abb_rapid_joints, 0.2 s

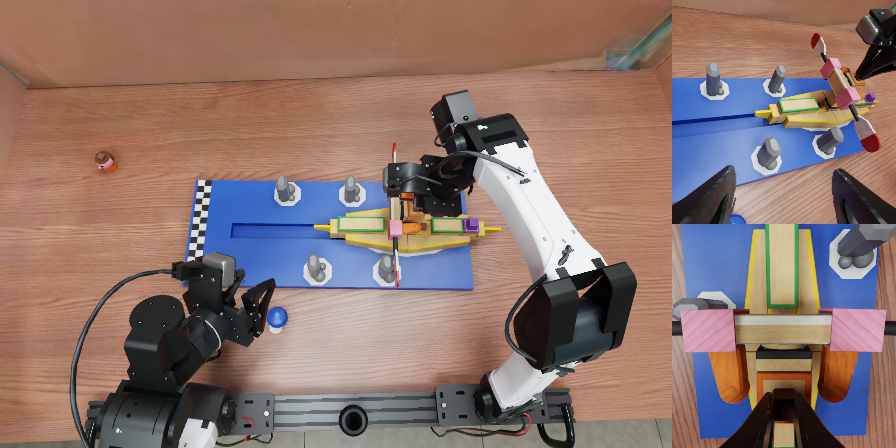R joints 12 105 93 -73 -15 -74, 344 -130 172, 4 26 -96, 100 -6 2, 13. L joints -9 27 39 -44 22 -11, 192 151 258, 73 -50 -47, -37 -86 34, 57. Camera 32 32 909, 36 -1 -93, -4 -100 0
T_ROB_R: MoveAbsJ [12.4,105.5,93.2,-73.0,-15.1,-74.1], vmax, fine, tool0;
T_ROB_R: g_MoveTo 12.9;
T_ROB_L: MoveAbsJ [-9.0,26.6,39.3,-43.6,21.8,-11.1], vmax, fine, tool0;
T_ROB_L: g_MoveTo 56.6;

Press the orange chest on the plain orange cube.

T_ROB_R: MoveAbsJ [12.7,106.8,94.1,-73.5,-14.9,-74.2], vmax, fine, tool0;
T_ROB_R: g_MoveTo 0.0;
T_ROB_L: g_MoveTo 57.2;
